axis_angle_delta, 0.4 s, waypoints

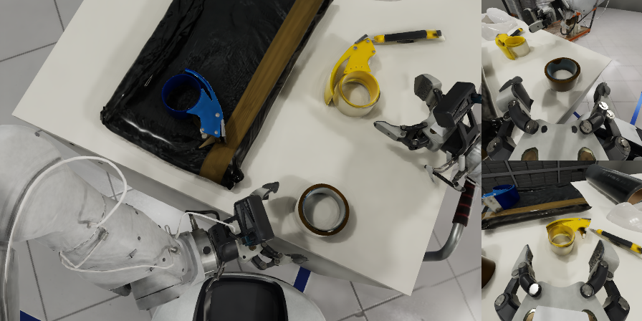R 534 -242 91, 62 76 -20, 78 -63 0, 112. L 306 -69 71, 41 -89 -19, -91 -42 0, 119. Camera 231 15 760, 24 2 -97, 8 -100 0

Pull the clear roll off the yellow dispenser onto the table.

right position: 3.5 5.0 -5.2; rotation: -0.42 0.08 0.90 1.0; gripper: 11.2
left position: 0.0 0.0 0.0; rotation: 0.17 -0.16 -0.97 0.1; gripper: 12.0
